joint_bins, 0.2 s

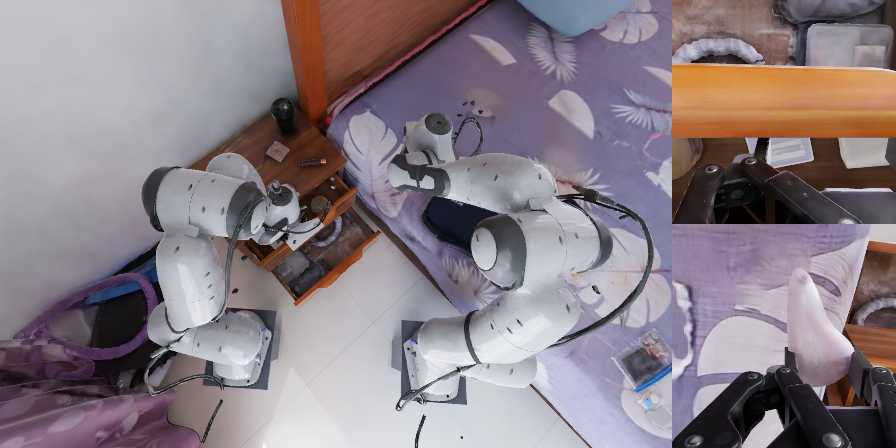R joints -12 19 24 -128 -8 153 -36, 568 -177 108, 12 9 -99, -78 63 -3, 45. L joints -10 30 -1 -150 27 179 -83, 371 193 -69, -2 0 -100, -70 71 2, 89. Camera 10 18 1163, 31 1 -95, 7 -100 1

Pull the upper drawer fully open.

123 130 128 138 130 120 121 12 122 127 130 126 127 130 125 255
